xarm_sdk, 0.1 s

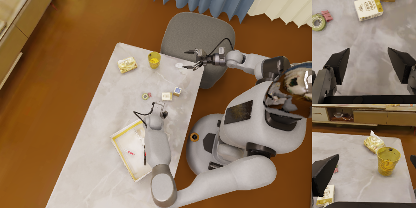R 381 -352 264, 95 14 -28, 14 -99 -1, 98. L 430 -37 133, -1 -53 -85, -100 -1 2, 59. Camera 361 324 1360, 8 -30 -95, -96 -29 1
right.set_servo_cartesian([380.5, -352.2, 263.8, -178.7, -73.9, 7.0])
right.set_gripper_position(850)
left.set_servo_cartesian([430.3, -37.3, 133.1, 178.4, -31.7, -88.3])
left.set_gripper_position(507)

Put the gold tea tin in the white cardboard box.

right.set_servo_cartesian([380.5, -352.1, 263.8, -178.7, -73.9, 7.0])
left.set_servo_cartesian([413.7, -69.3, 121.2, 177.8, -32.3, -88.5])
left.set_gripper_position(548)
